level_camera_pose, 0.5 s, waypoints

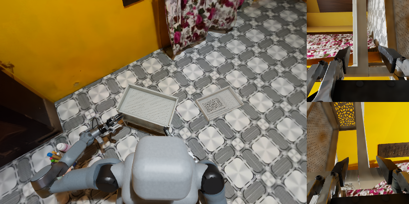R 63 1063 289, -52 0 85, 0 -100 0, 54. L -254 1065 397, 78 0 62, 0 100 0, 52. Camera 1444, -1 90 43, 100 2 0
R516766322448500585500400500054 L437766349578500562500600500052

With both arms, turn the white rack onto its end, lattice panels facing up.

R508766335448500585500400500046 L446766357578500562500600500046
